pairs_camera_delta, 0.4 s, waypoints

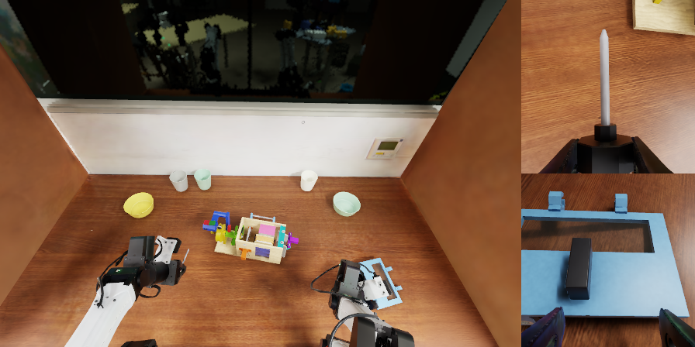R 368 400 792, 75 24 62, 23 78 -58, 54. L -265 312 763, 29 27 92, 96 -4 -29, 30. Camera 886, 3 -69 -73

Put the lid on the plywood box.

R: position x=+7 y=-27 z=+4 rotation rx=+3.0 ry=+0.3 rz=-0.7 grip=-1 | L: position x=+0 y=-2 z=+0 rotation rx=+0.3 ry=+0.0 rz=+0.0 grip=-6
